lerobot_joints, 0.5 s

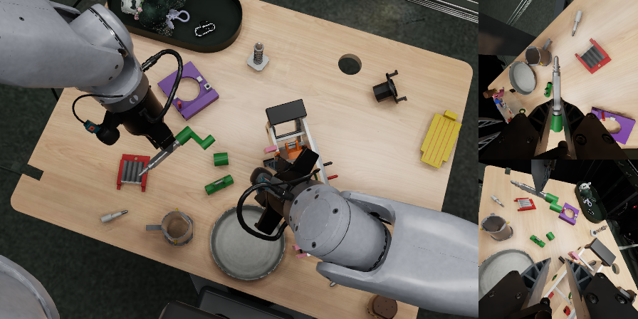R joints -31 -52 -19 -116 50 38 -24, 307 52 150, 40 48 -78, 92 -23 33, 23. L joints -10 -36 59 -96 78 -35 17, 308 224 130, -14 -37 -92, 46 79 -39, 12. Camera 93 23 937, 27 9 -96, 33 -95 0
{"right_j1.pos": -31.5, "right_j2.pos": -51.6, "right_j3.pos": -18.6, "right_j4.pos": -115.8, "right_j5.pos": 50.4, "right_j6.pos": 37.7, "right_j7.pos": -24.0, "right_grip.pos": 29, "left_j1.pos": -9.8, "left_j2.pos": -35.7, "left_j3.pos": 58.9, "left_j4.pos": -96.0, "left_j5.pos": 77.6, "left_j6.pos": -34.5, "left_j7.pos": 16.9, "left_grip.pos": 15}

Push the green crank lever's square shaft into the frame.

{"right_j1.pos": -22.3, "right_j2.pos": -46.7, "right_j3.pos": -25.4, "right_j4.pos": -118.7, "right_j5.pos": 39.3, "right_j6.pos": 34.5, "right_j7.pos": -14.3, "right_grip.pos": 28, "left_j1.pos": -4.9, "left_j2.pos": -43.6, "left_j3.pos": 52.0, "left_j4.pos": -89.6, "left_j5.pos": 76.0, "left_j6.pos": -36.3, "left_j7.pos": 25.4, "left_grip.pos": 0}
